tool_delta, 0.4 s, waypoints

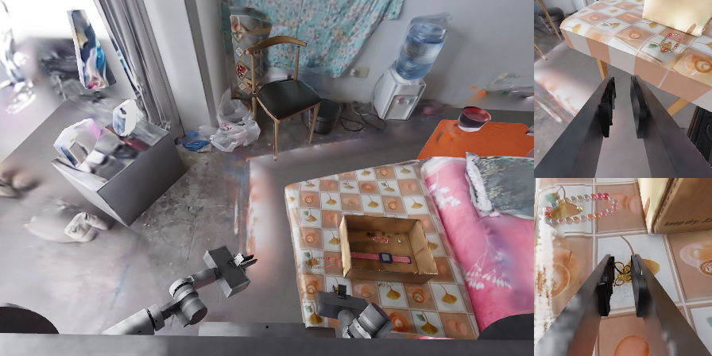R 263 1004 289, 12 75 65, 98 -1 -18, 15. L -56 945 381, 67 54 51, 60 0 -80, 14. Base. Camera 1046, 0 77 64, 100 0 0

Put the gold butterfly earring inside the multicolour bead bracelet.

R543447535493499510497 L500500500499501501501 B500500500
